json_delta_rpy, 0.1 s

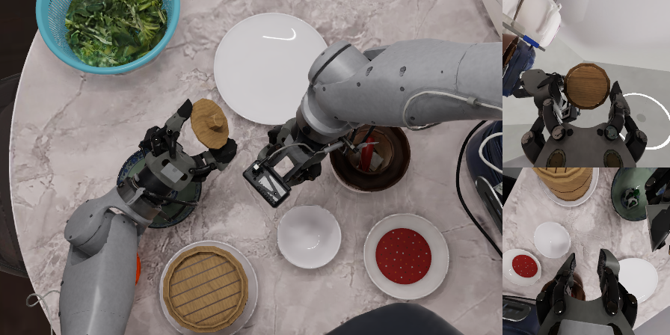R 398 -120 155, -11 47 -88, 96 27 3, 41. L 502 -55 225, 27 -93 24, 67 36 64, 86. Camera 225 19 1153, 20 -10 -98, -46 -89 0

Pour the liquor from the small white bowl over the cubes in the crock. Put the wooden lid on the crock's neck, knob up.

{"right": {"position": {"x": 13.7, "y": -2.1, "z": 19.4}, "rotation": {"roll": 3.4, "pitch": -1.9, "yaw": -3.1}, "grip": 0.35}, "left": {"grip": 0.55}}
